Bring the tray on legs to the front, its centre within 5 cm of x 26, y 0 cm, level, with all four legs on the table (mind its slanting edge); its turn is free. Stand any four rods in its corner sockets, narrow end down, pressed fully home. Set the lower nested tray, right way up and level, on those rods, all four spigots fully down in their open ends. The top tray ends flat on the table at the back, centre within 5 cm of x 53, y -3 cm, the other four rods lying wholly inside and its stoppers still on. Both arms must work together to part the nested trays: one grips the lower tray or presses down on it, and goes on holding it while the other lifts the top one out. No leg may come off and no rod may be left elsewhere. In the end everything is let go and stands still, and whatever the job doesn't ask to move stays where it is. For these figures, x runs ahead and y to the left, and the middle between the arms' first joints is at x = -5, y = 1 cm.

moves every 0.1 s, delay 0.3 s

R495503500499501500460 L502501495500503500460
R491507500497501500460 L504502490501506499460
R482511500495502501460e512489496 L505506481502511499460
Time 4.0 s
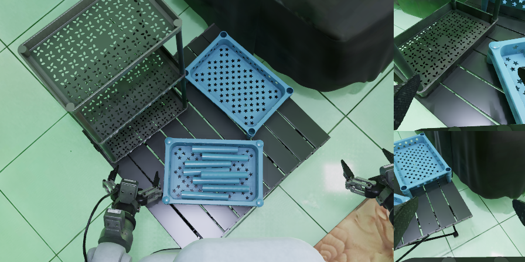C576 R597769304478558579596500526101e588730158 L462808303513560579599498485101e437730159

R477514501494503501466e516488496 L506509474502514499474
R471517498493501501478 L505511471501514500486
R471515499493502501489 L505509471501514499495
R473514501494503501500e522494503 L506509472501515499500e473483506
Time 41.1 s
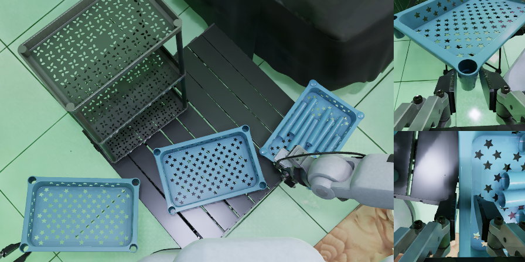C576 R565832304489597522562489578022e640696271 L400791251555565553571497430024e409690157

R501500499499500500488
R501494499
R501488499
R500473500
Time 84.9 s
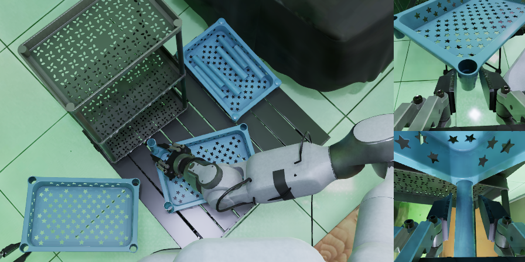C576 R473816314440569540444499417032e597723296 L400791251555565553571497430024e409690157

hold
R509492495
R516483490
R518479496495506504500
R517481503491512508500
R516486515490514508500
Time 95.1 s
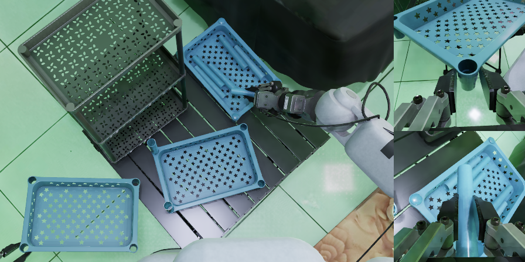C576 R535804351442571540509457590018e634728253 L400791251555565553571497430024e409690157

R504501470509484495490
R504501469509484495490
R504502470509484495490
R503501470509484496490e508490485
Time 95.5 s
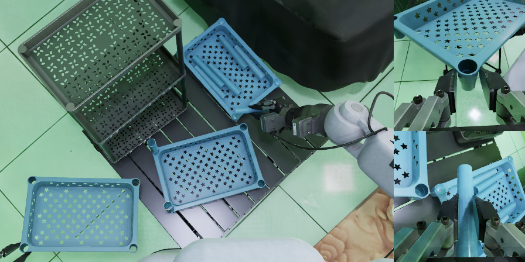C576 R537804339438571535483445582018e640722248 L400791251555565553571497430024e409690157

R504501470510484496490e508490484
R504500470510484496490
R504500470510484496490
R504501470510484496490
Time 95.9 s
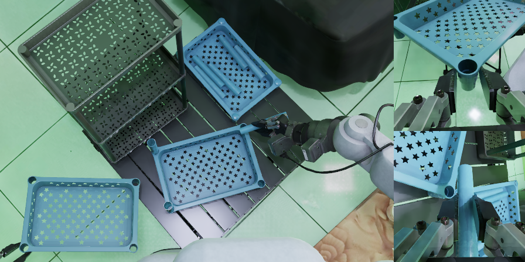C576 R540805327435570530461435566018e644716243 L400791251555565553571497430024e409690157

R504502469510484497490
R504501469510484497490
R504503469509484497490
R503503470510484497490
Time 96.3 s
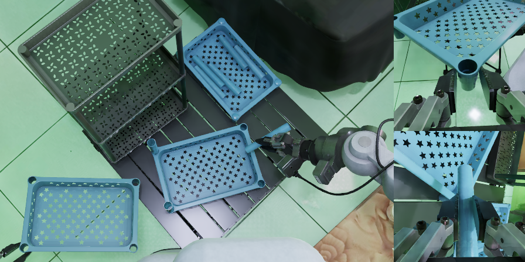C576 R542805317433569526446430546018e647711239 L400791251555565553571497430024e409690157

R504505472510486497490
R503505475507488498490
R502504480506490499490
R501502490503495499490
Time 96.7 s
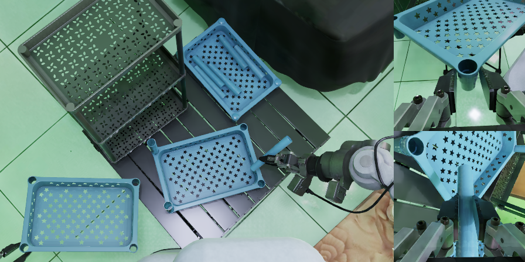C576 R545806304430568521434427516018e650704235 L400791251555565553571497430024e409690157

R501503491502496499490
R501502491504495500490
R502503490503496500490
R503504491502497499490
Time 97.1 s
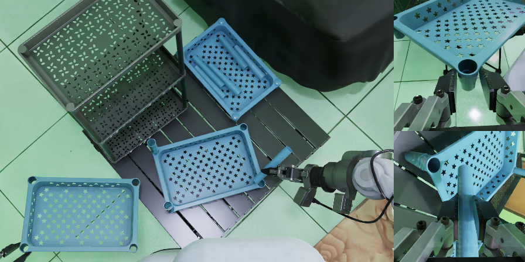C576 R546807298428568518432427502018e651701233 L400791251555565553571497430024e409690157

R502503493502497499490
R501502493502496499490
R500501494502496500490
R500501494502497500490
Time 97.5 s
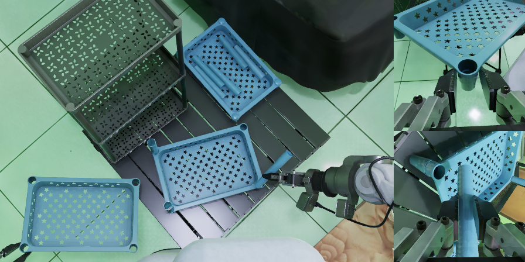C576 R547808295428567517431427495018e651700233 L400791251555565553571497430024e409690157

R502503496
R501502497512488496490
R500501499524478493490
R499498500527475494490
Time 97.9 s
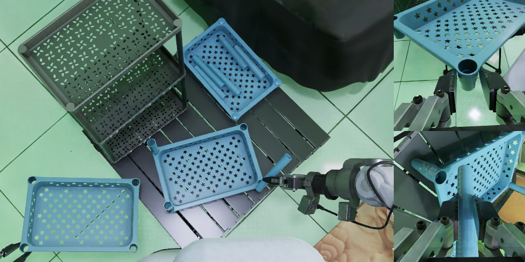C576 R547808293427567515432428489018e652700232 L400791251555565553571497430024e409690157

R499498500526474494490
R500499501526475493490
R499499501527475493490
R499499500515486496490
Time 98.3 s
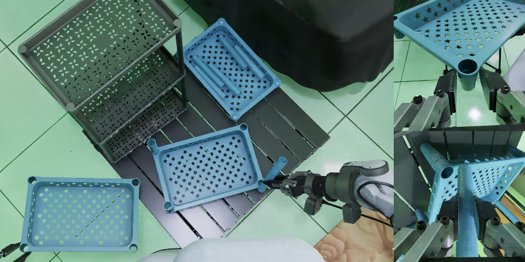C576 R547809292428567515437444446018e652699232 L400791251555565553571497430024e409690157

R499499500503497499490
hold
hold
hold
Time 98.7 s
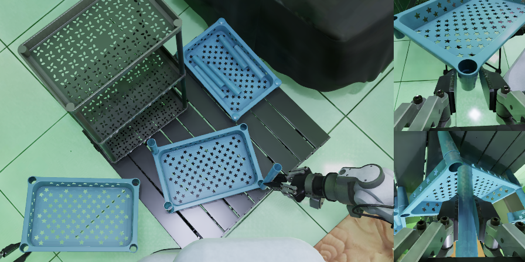C576 R547809292428568515452467418018e652698232 L400791251555565553571497430024e409690157

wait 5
R500502501
R500504502
R499505503
R499506503
R499505503
R499505503
R499505503
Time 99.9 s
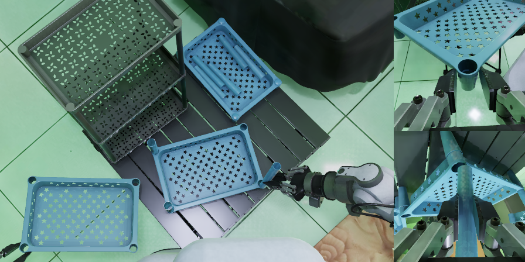C576 R547810293428568515453468418018e652699233 L400791251555565553571497430024e409690157

R499504502
R499504502502500500490
R498504502504500499490
R498505499505500496490
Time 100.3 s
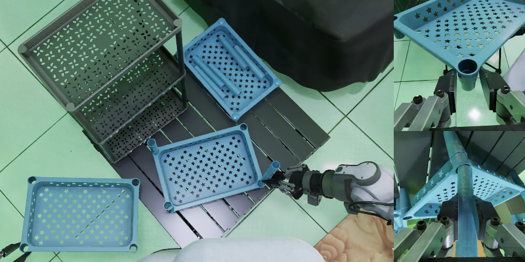C576 R546812294428568515452468418018e651701233 L400791251555565553571497430024e409690157

R496503495507500495490
R494501493508500495490
R495501492508500495490
R495501492508500495490
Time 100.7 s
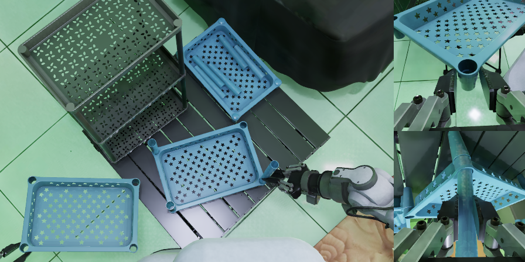C576 R546813296431570521451477416018e651702233 L400791251555565553571497430024e409690157

R495503491508499495490
R495503491508499496490
R496504492504500498490
R497506493
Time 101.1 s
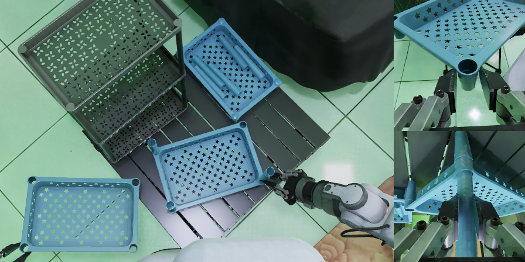C576 R546814294437571531450493414018e651701232 L400791251555565553571497430024e409690157

R499505496
R501506496
R502507495
R503508494
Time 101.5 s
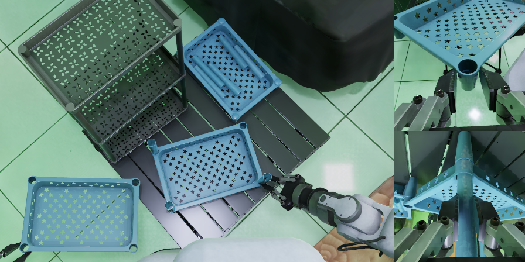C576 R545815293439571535450500413018e651702231 L400791251555565553571497430024e409690157

R503507495
R504508494
R505509493
R507511493
